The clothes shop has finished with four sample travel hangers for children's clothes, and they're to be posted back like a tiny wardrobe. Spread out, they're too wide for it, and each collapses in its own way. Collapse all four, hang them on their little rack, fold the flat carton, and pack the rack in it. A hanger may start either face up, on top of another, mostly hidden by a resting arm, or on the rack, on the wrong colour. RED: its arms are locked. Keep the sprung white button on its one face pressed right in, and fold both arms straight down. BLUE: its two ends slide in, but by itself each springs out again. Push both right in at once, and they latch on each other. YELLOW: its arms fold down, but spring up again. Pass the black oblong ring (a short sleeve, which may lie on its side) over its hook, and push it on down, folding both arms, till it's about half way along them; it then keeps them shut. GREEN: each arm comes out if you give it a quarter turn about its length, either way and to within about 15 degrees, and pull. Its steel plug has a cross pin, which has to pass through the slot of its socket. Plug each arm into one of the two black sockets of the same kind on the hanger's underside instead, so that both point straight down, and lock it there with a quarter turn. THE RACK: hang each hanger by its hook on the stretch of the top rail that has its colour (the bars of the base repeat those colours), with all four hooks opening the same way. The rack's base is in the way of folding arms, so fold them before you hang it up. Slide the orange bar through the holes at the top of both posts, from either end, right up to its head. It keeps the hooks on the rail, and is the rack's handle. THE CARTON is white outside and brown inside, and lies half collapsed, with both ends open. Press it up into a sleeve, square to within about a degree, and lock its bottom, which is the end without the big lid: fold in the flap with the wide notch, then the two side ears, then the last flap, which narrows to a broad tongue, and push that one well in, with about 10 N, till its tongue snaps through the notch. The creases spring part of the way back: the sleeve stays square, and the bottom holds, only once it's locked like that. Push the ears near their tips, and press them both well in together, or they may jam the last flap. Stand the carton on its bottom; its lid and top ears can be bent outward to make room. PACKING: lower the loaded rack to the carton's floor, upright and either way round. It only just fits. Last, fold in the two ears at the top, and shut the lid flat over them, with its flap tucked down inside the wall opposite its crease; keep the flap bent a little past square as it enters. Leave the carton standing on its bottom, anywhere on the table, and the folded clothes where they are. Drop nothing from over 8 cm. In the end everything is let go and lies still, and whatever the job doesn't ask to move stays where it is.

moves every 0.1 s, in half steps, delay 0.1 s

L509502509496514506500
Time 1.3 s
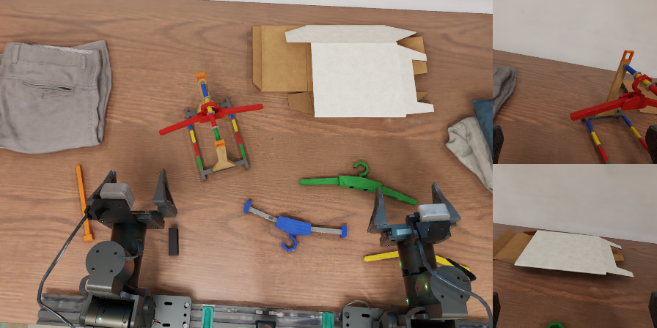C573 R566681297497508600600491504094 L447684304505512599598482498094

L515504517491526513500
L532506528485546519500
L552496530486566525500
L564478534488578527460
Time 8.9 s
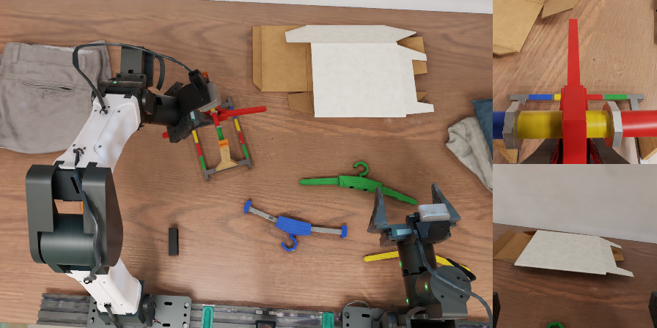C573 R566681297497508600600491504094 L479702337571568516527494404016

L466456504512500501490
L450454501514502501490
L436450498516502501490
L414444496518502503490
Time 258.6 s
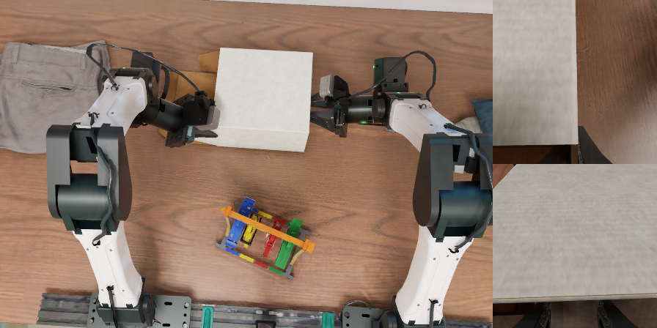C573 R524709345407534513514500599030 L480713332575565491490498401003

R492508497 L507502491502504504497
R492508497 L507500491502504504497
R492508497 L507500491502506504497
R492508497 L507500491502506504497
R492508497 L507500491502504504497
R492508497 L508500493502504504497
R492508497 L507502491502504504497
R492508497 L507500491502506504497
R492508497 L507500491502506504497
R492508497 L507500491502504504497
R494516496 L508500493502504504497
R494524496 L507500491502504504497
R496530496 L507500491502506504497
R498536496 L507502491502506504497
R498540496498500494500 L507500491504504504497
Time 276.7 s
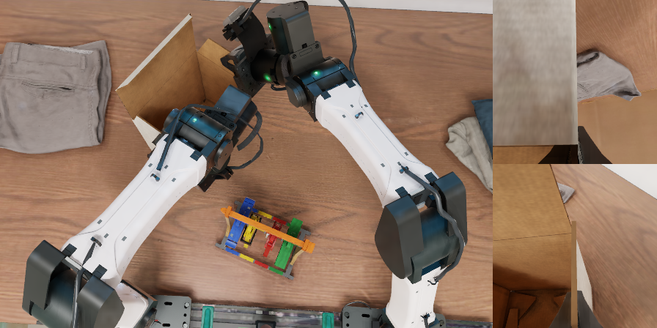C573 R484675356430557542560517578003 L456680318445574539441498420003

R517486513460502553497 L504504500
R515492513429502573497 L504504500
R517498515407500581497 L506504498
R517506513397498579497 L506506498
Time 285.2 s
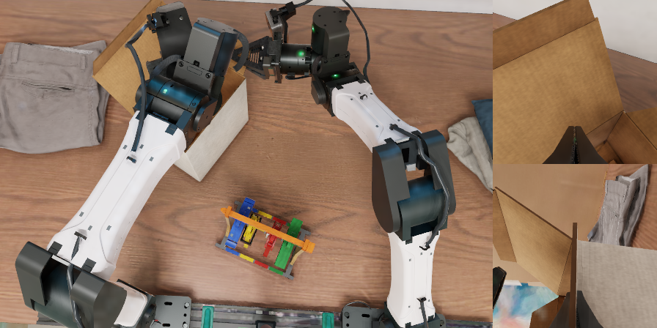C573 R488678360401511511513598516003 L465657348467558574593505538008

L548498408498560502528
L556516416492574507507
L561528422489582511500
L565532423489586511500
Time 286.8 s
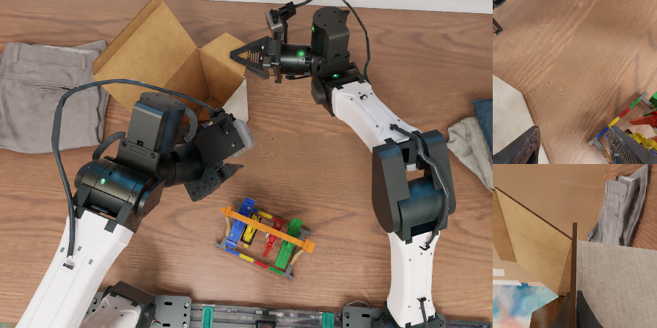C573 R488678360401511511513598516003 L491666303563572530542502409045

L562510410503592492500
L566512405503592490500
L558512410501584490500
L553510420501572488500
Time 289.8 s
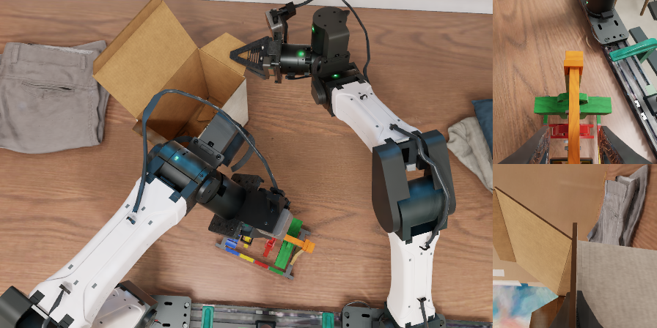C573 R488678360401511512513598516003 L507679276565570470460498408032

L512530493
L506524498
L506520500498496504500
L508516501498496504500
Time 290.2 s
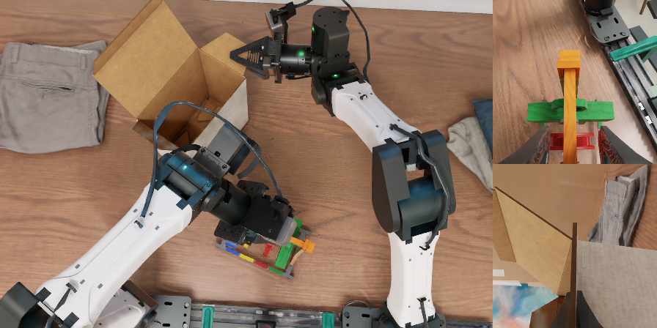C573 R488678360401511512513598516003 L509683275565569470459499409032

L510518501498496504500
L510520501498494506500
L510524501498494506500
L506522502498494506500
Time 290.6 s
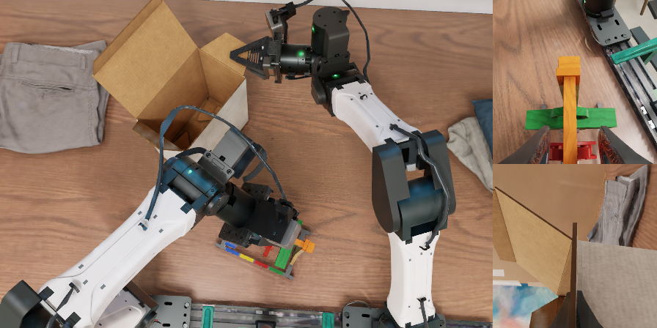C573 R488678360401511512513598516003 L511684274566569470458500409032

L502518504498494506500
L500514506498494506500
L499512508500496504500
L499512508500496504500
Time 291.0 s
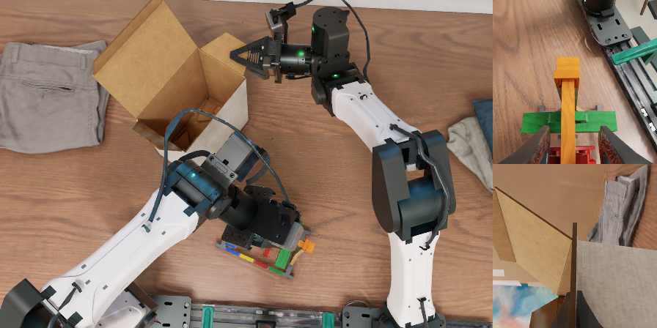C573 R488678360401511512513598516003 L512685273565569470459499409032

L499512508500496504500
L498510506
L500508506
L500506504
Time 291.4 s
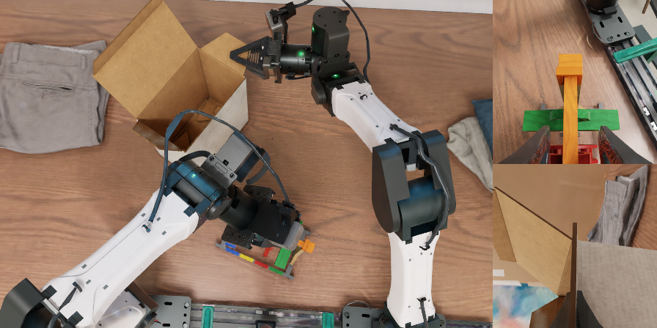C573 R488678360401511512513598516003 L511686274565570471460499408032

L500504502
hold
hold
hold
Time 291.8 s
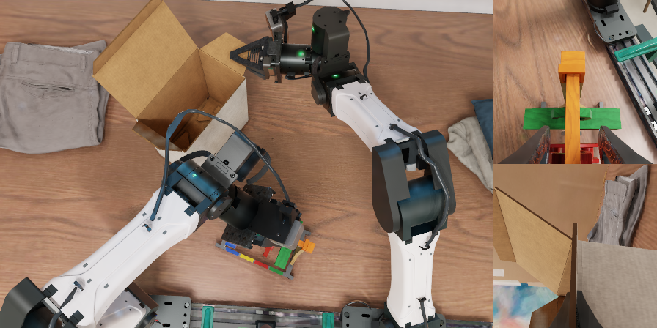C573 R488678360401511512513598516003 L511686274565571471461498408032

hold
hold
hold
L500500500500500500468
L500500500500500500468
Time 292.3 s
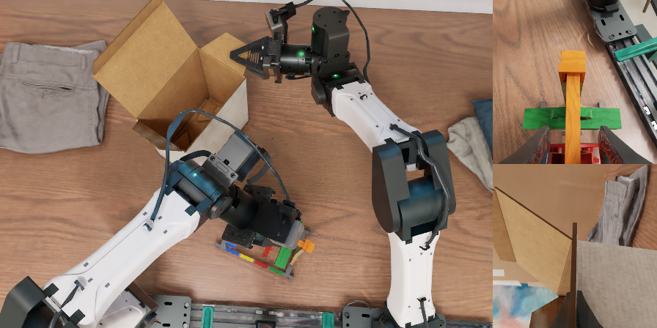C573 R488678360401511512513598516003 L511686274564571471461498408021

L500500500500500500491
L500500500500500500492
L500500500500500500492
L500500500500500500492
L500484500
L500468500
L500438502
L505410508504498496492
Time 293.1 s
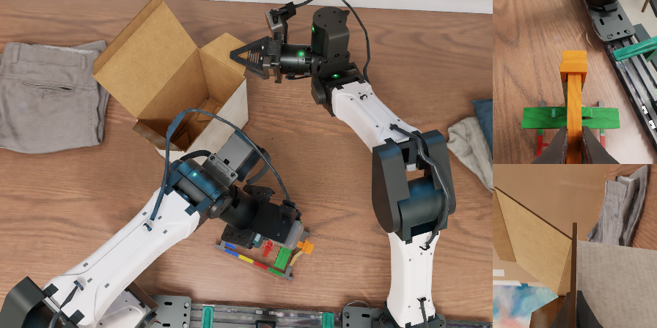C573 R488678360401511512513598516003 L511686273563572470461496408008

L512392529509484489492
L517380543511472483492
L513384547507462483492
L506384552509454485492
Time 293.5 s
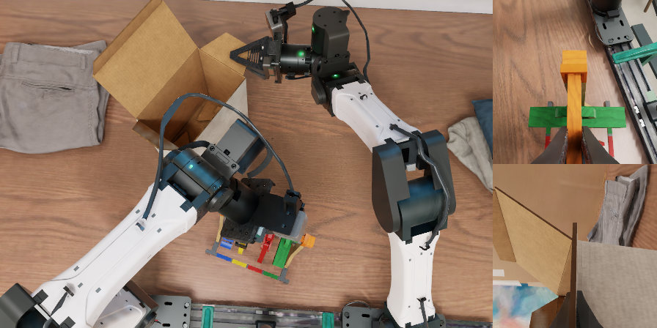C573 R488678360401511512513598516003 L511678276562574474468493405008

L502384552509452483492
L500382552509450483492
L500382552509450483492
L502380552511450483492
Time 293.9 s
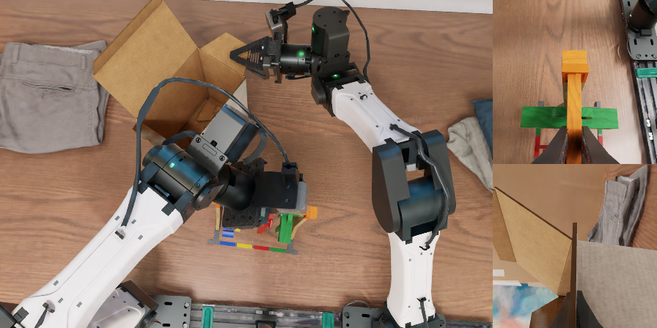C573 R488678360401511512513598516003 L510669284565575490492494401008

L500378554513450481492
L496376556515448483492
L494374555515448483492
L492374555515446483492
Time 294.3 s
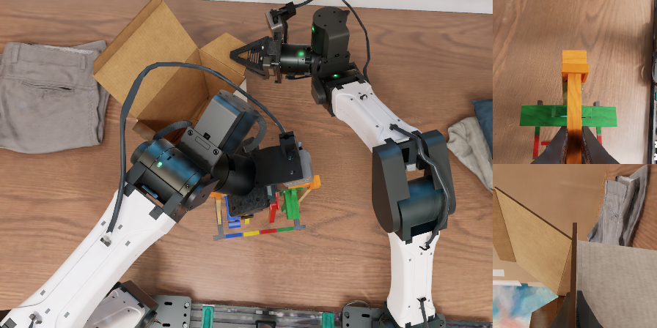C573 R488678360401511512513598515003 L510660292566575507516495401008

L492378553515448485492
L492384553513448485492
L490390555511448487492
L492394553511448489492
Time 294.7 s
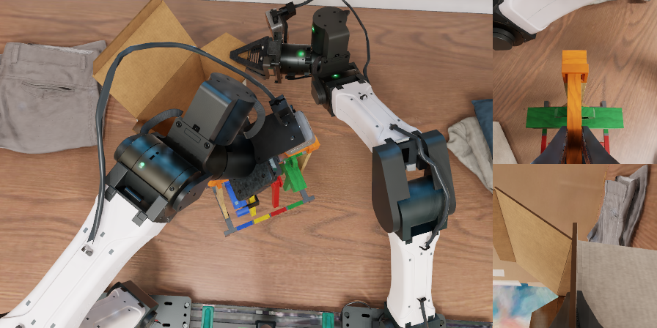C573 R488678360401511512513598515003 L509649301563573527541498409008

L489394551513448489492
L489390551515446489492
L487388551515446487492
L484388553515446487492
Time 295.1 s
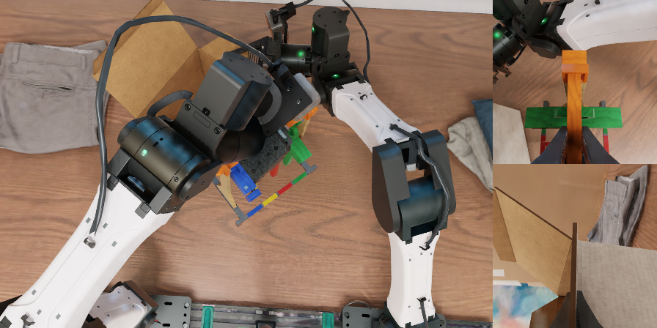C573 R488678360401511512513598515003 L509640308553574541562499422008

L466398562515452489492
L451410568517458489492
L453424551517472489492
L439436550517480491492
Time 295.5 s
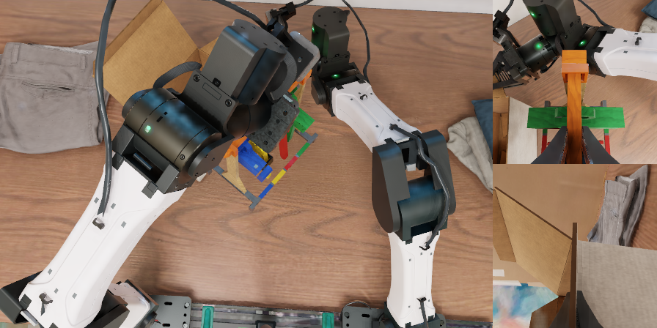C573 R488678360401511512513598515003 L507633317544574551577498436008

L431444551516490493492
L444446538516494493492
L450448536516502493492
L450448538518508493492
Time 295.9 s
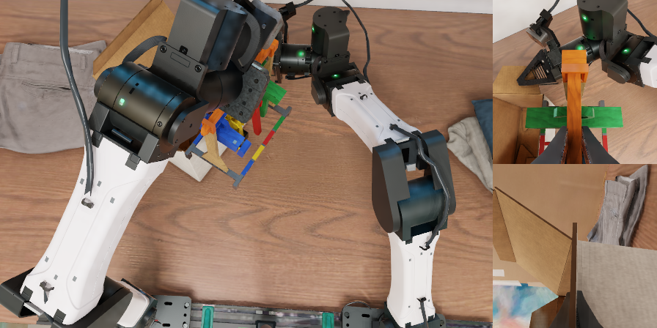C573 R488678360401511512513598515003 L497633326539574555583498444008

L458446529518508493492
L460446529518510495492
L456446533518510495492
L458446531520508495492
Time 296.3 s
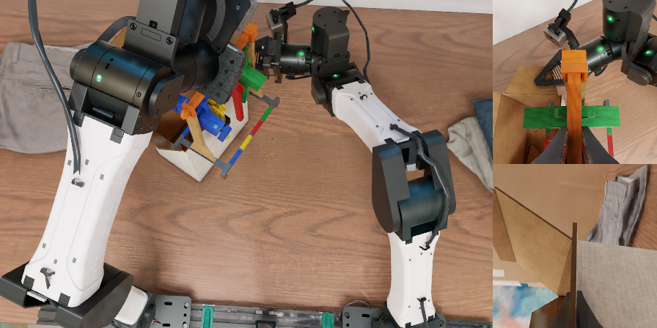C573 R488678360401511512513598515003 L489633333539574554583497445008

L460450529520508497492
L464450525518510497492
L467448520518510497492
L475450514518510495492
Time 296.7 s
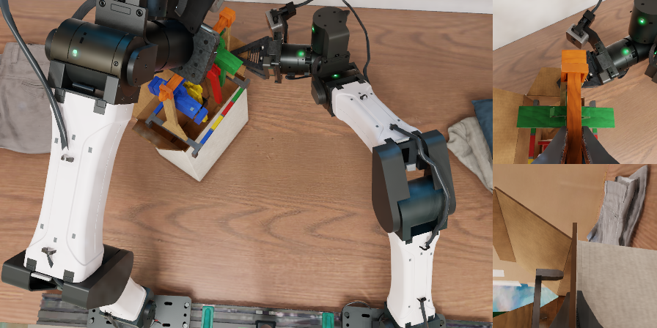C573 R488678360401511512513598515003 L481634340538575554584497446008

L483452509518510495492
L484452505518510495492
L490450501520508495492
L490450501520508497492
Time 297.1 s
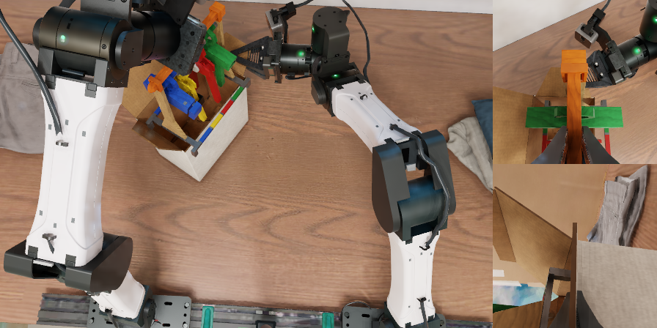C573 R488678360401511512513598515003 L478635343539575553583496444008

L488452501518506497492
L488454503518506497492
L486456505518506497492
L486454505518506497492
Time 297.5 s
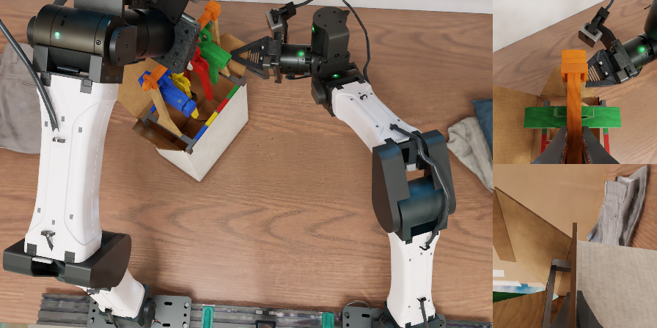C573 R488678360401511512513598515003 L476636344540575553583496444008

L486454505518504497492
L490454503518504497492
L492452501518504499492
L494452498518502499492
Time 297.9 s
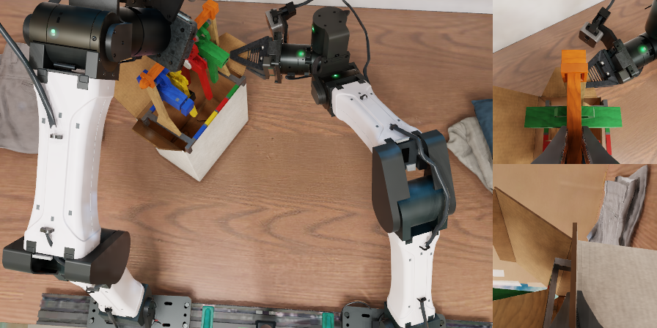C573 R488678360401511512513598515003 L476636344541575552582495443008

L494452498518502499492
L494450496518502499492
L494454496516502499492
L496464496514502499492
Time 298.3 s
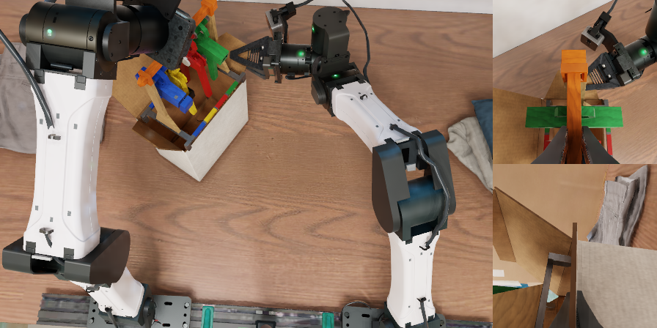C573 R488678360401511512513598515003 L475634345541573554582497443008

L500478494508502499492
L504486494
L503486492
L503488492
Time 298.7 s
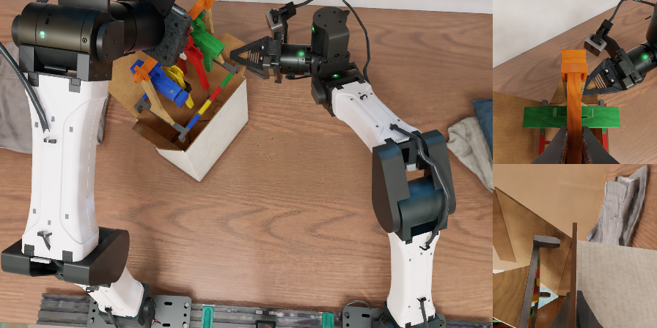C573 R488678360401511512513598515003 L474632345541572556582499442008

L503488492
L502490494
L502492494
L502494496
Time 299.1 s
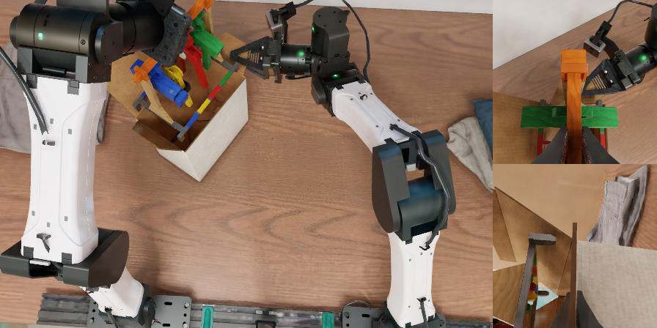C573 R488678360401511512513598515003 L474631345541571557581499442008

L502496498
hold
hold
hold
